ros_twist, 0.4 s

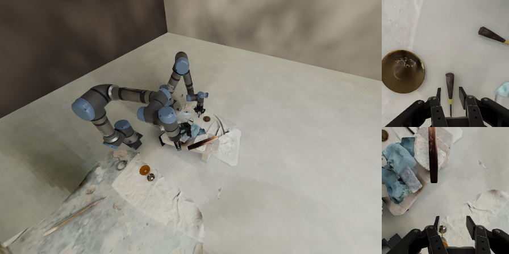R 588 -283 510, 6 7 -100, 77 -64 0, 53. L 389 421 36, 0 0 -100, -94 -34 0, 38. Camera 865 -590 1245, -31 52 -80, 86 51 0

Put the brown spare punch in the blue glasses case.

right_twist: {linear: {x: 0.000, y: 0.000, z: 0.000}, angular: {x: 0.00, y: 0.00, z: 0.00}}
right_gripper: {position: 0.053}
left_twist: {linear: {x: -0.001, y: -0.001, z: -0.014}, angular: {x: 0.00, y: 0.00, z: 0.00}}
left_gripper: {position: 0.037}
